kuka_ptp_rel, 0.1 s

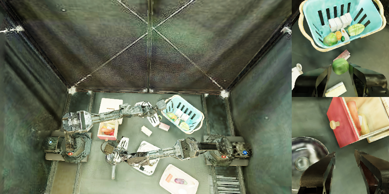R joints 10 51 -40 -46 57 42, 12 195 105, 52 52 -68, 85 -36 38, 34. L joints 18 18 -7 -2 46 -10, 162 -68 193, 14 -53 -84, -89 -43 12, 32. Camera -210 6 1259, 43 1 -90, 3 -100 0

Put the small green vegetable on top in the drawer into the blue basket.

R: GRIP(33.6)
L: PTP_REL {A1 -0.17, A2 1.43, A3 -1.91, A4 0.30, A5 0.34, A6 -0.81}
L: GRIP(0.0)
